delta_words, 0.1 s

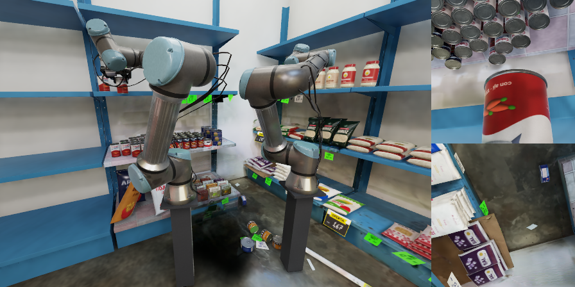R 446 30 1213, -5 86 52, -99 1 -11, 88. L -509 -77 1028, -19 57 80, -97 0 -23, 54. Camera 794, 0 26 97, 100 1 0

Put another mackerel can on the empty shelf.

L left 6 up 43 away 24 tipaway 1 ccw 7 close 30
